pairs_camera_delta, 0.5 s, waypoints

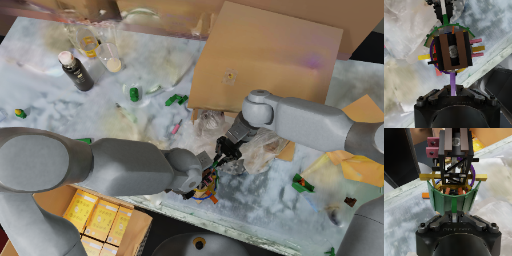R 81 128 1042, -38 62 69, -68 -69 25, 9. L -28 198 974, 0 34 94, 55 78 -29, 11. Camera 1158, 0 -34 -94

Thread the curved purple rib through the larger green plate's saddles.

R: position x=+0 y=+0 z=+0 rotation rx=-0.1 ry=+0.2 rz=+0.4 grip=-9 | L: position x=-8 y=-12 z=+4 rotation rx=+0.2 ry=+3.2 rz=+10.0 grip=-11
